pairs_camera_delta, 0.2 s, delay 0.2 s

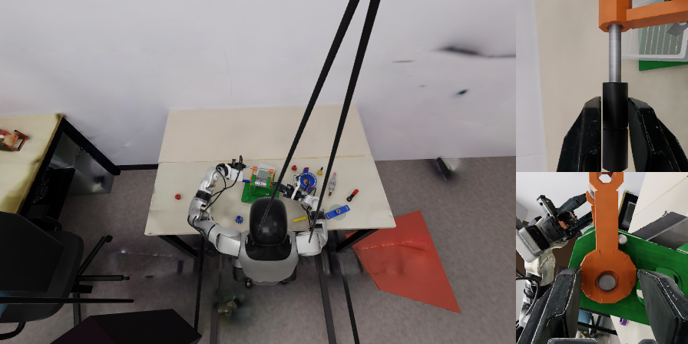R 73 60 1094, -90 -41 14, 7 18 98, 38. L -78 -26 1111, 65 -20 74, -12 93 36, 16. Camera 1119, -1 -49 -87

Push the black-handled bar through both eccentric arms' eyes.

R: position x=-3 y=+0 z=+0 rotation rx=-0.2 ry=-0.2 rz=-0.1 grip=-38 | L: position x=+10 y=-2 z=-4 rotation rx=+0.7 ry=+0.3 rz=-0.1 grip=-16
